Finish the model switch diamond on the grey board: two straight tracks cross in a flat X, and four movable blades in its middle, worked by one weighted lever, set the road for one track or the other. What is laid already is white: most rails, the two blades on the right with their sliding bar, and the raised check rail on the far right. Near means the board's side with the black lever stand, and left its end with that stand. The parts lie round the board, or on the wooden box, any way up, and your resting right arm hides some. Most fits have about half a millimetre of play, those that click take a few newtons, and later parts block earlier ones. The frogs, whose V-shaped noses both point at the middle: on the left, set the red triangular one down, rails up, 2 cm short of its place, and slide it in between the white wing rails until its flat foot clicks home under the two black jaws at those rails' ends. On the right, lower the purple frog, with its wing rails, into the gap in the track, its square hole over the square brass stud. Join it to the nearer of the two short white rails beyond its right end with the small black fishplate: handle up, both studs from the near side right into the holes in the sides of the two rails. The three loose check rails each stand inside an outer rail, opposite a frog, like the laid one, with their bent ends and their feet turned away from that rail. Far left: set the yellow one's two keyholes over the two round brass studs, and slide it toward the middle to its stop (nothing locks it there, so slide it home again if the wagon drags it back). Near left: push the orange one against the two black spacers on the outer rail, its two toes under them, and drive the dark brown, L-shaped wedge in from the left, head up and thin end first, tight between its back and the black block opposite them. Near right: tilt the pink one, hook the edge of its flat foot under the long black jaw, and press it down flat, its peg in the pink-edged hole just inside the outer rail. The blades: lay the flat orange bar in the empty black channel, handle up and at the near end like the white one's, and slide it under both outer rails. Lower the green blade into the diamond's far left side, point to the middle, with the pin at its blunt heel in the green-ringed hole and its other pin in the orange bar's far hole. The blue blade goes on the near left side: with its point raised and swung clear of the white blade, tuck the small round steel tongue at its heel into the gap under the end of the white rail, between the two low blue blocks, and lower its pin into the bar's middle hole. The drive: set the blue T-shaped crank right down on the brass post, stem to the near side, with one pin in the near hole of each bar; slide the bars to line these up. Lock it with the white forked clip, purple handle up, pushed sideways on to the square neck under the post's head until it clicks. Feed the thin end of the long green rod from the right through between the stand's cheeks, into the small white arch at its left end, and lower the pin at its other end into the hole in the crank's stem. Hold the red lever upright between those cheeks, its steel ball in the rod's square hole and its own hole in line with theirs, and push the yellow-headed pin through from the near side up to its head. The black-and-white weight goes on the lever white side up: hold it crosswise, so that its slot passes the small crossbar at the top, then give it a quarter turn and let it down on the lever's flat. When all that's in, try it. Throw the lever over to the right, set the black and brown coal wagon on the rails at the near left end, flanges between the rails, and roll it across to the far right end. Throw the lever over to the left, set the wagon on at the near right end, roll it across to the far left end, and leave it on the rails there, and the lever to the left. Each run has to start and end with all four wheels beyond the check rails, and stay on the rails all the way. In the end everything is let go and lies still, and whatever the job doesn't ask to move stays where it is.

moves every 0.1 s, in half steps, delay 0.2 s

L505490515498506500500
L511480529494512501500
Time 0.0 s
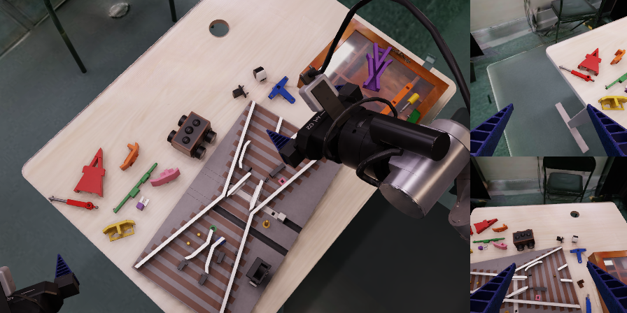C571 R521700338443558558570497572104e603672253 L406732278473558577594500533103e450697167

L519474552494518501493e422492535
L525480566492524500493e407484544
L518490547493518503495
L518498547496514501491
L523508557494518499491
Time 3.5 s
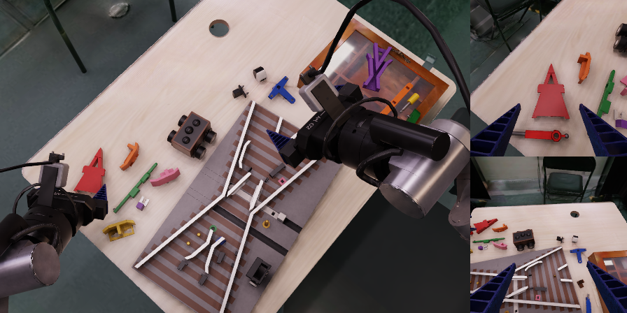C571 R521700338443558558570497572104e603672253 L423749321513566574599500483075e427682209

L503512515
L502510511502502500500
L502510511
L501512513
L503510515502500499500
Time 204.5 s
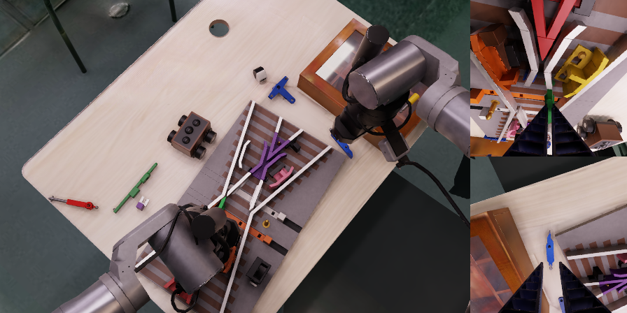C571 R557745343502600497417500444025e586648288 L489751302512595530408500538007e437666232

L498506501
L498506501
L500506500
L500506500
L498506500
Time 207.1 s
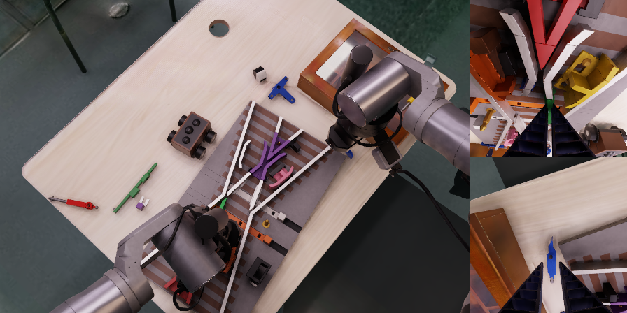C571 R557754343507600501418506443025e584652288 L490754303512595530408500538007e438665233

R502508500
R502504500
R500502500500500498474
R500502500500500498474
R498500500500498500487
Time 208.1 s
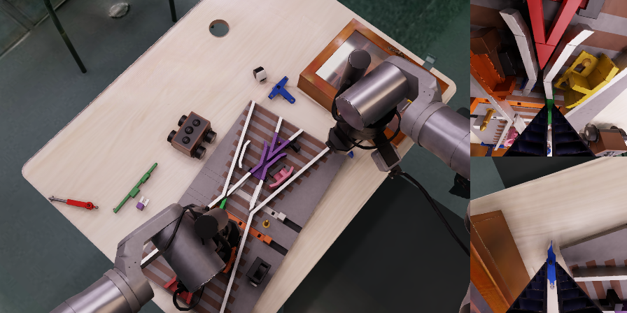C571 R558756343508600501418507443013e583653288 L490754303512595530408500538007e438665233

hold
L500500500500500500515
L500500500500500500515
L500500500500500500510
hold
hold
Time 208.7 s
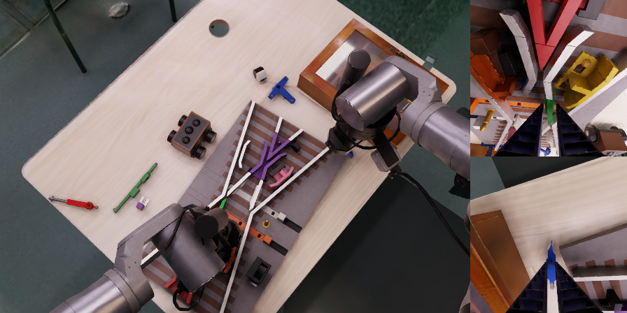C571 R558756343508600501419507442013e583652288 L489754303512595530408500538021e438665233

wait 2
R500478500 L497482495
R500456500 L495462488
R490436498499492506490 L490440489503496495500
R475428494497482512490 L488428489504494491500
R471436491496474518490 L484436490506486483500
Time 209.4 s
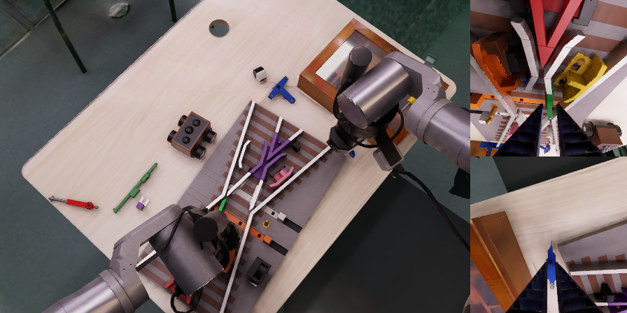C571 R556749341506600500420505441013e586649287 L488748300513595530407501536021e433663232

R473448492493470519490 L488446491508480475500
R476456490495470519490 L482458488507478471500
R474456490495472521490 L482458488505478470500
R472458487497470522490 L476460488505478470500
R470462487499470522490 L479460487505478468500
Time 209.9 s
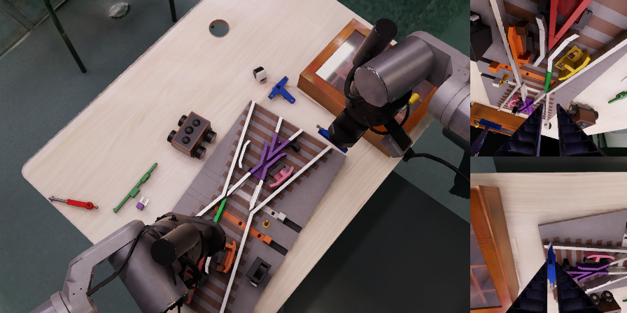C571 R547735337489599494440488421013e591643287 L483735297526589538404519520021e419663223

R469466482499472522490 L473464485503478470506e461530429
R465466483499472522490 L473464485501478469506e470534427
R465468483501472523490 L469468484500478467506
R461470483503472523490 L466470486502480467500
R458474478503472523490 L464472485501480469500
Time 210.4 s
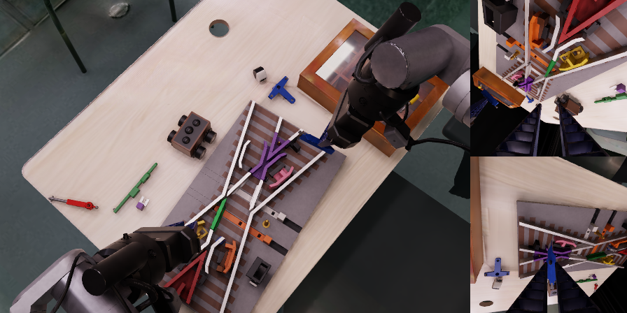C571 R538726333470595487468478408013e593642286 L477726294541579546411545502027e409667207

R454474477504472526490 L465474483499480469500e486520431
R454476477506472526490 L467476484498480467500e491520432
R454478477506472526490 L464478485498480467500
R450478476506472526490e495528495 L462478487497482469506
R452480476508474527490 L464480487497484469506
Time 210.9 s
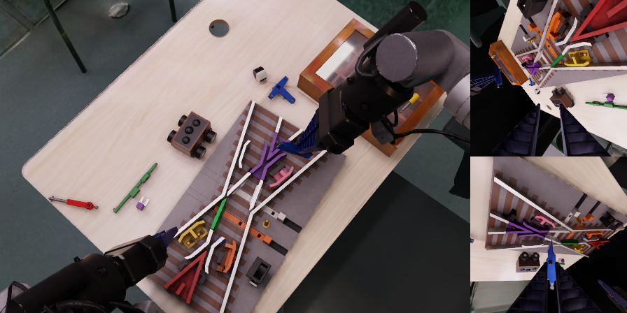C571 R525720326453586481500478402013e593645285 L469719289554565553429569487028e403670191

R452482476510476527490 L462484489495484468506
R450482476510476527490 L462488489495484468500
R448484475511476529490 L463490489493484468500
R450486476511478529490 L465490490494486466500
R452490476512480528490 L467492492493488468500
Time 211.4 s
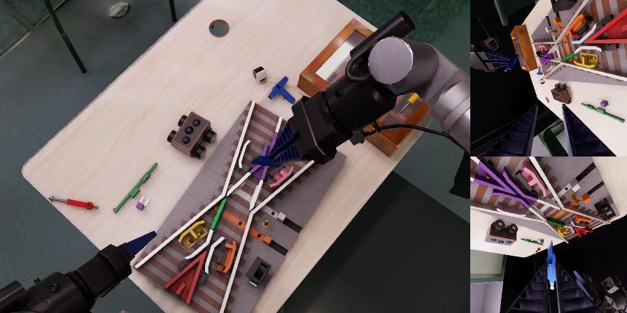C571 R511715319438575475528491404013e590652284 L462714286565549558456587476036e402670179

R450488478514480528490 L471494493491488467500
R450490478513480530490 L475494494492488465500
R450492478515482530490 L477496494492490465500
R452494476515484530490 L481498495490492465500
R452494476515484530490 L484498500489492467500
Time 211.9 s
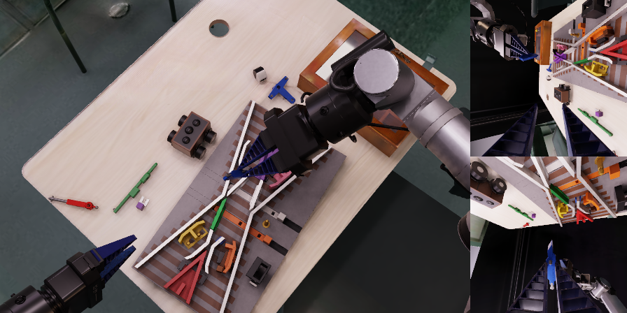C571 R498713312426560470546513412013e586660282 L457712283573531561488594467036e407675174

R454494479515484530490 L491500504491492467500
R454496479517486531490 L496502507491494467500
R455496481519488531490 L497504503494496482500
R458498480517488531490 L493502503
R460500480518490529490 L496500501
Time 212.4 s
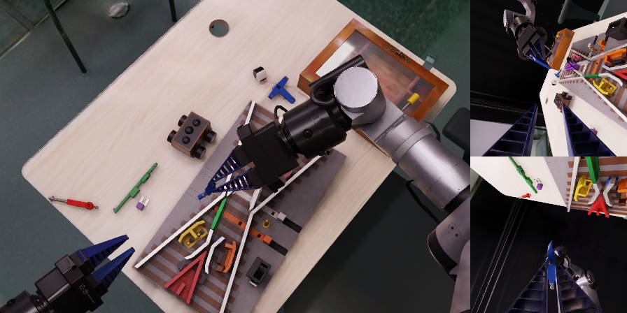C571 R485712306416542467550541424013e578669279 L456712284576516563515590459036e412681174

R459500482520492529490 L496500501
R461498484521492532490 L496500501
R465502483519492531490 L496500501
R464500487519494531490 L496502501
R466500488519496531490
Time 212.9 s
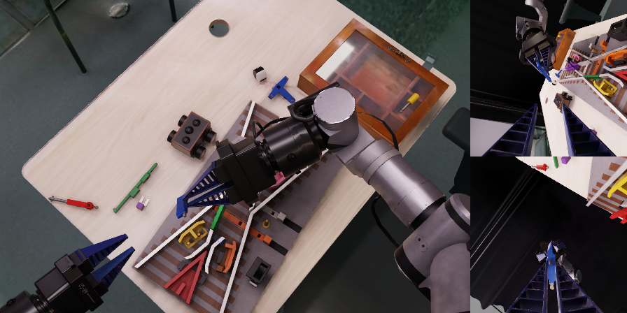C571 R474712299410524464542567439013e569677276 L456711284576516563515590459036e412681175

R470502489519498531490
R473504492518498529490
R484502496510500519490
R488502499505500512490
R488504499506500510490
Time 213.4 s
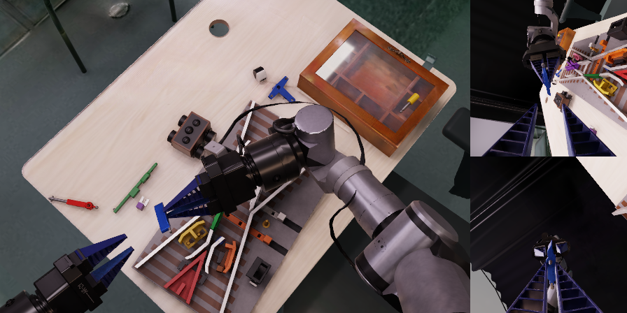C571 R467713296407506464524585452013e557680275 L455711284576516563515590459036e412681174

R484502496504500507490
R488502497504502507490
R490502498504500507490
R490502498504500507490
R488502499504502507490
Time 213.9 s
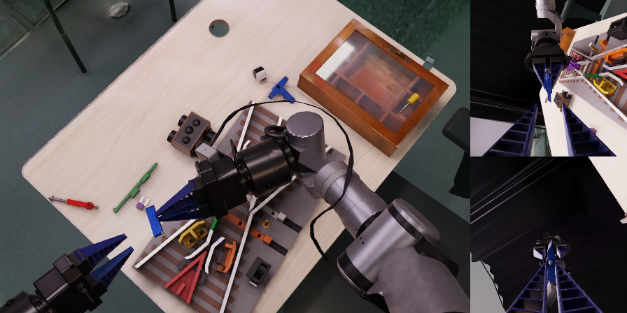C571 R464714294407501463518588457013e551679276 L455711284576516563515590459036e412681174

R494502499
hold
R501496502
R501496502
R503500505
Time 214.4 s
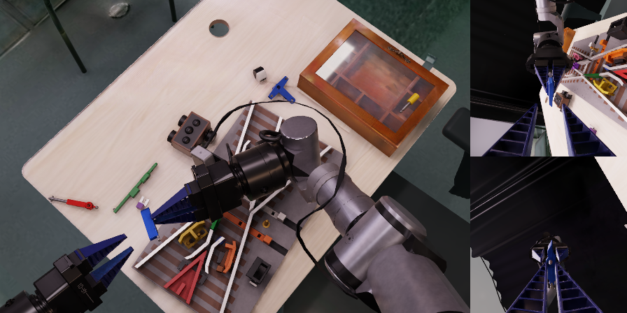C571 R462714293407499464515590459013e547679276 L455711284576516563515590459036e412681174

R503502505
hold
hold
hold
hold
